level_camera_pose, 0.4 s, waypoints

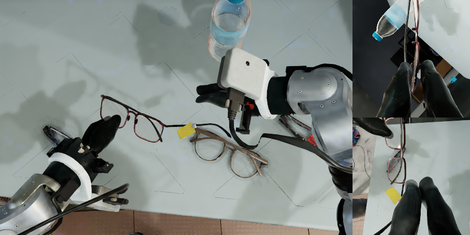R 39 619 219, -85 50 18, 21 0 98, 0. L -96 655 187, 49 37 79, -72 68 13, 8. Camera 847, 0 96 29, 100 0 0
R510655305415550518521500598000 L476664297549537579428568513008

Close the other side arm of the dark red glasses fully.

R518664305412546514518504598000 L477670297556533576444582506000
